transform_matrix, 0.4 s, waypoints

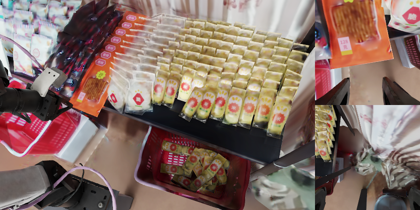R 270 -350 774, 45 1 -89, 1 -100 -1, 90. L 214 433 547, 44 -13 -89, -27 -96 1, 35. Camera 62 17 1022, 39 27 -88, 30 -94 -15
right matrix: 0.894 0.013 0.449 0.270 0.008 -1.000 0.014 -0.350 0.449 -0.009 -0.894 0.774; gripper: 0.090
left matrix: 0.855 -0.268 0.445 0.214 -0.233 -0.963 -0.133 0.433 0.464 0.010 -0.886 0.547; gripper: 0.035

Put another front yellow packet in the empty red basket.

left matrix: 0.832 -0.143 0.535 0.286 -0.117 -0.990 -0.082 0.286 0.542 0.006 -0.841 0.572
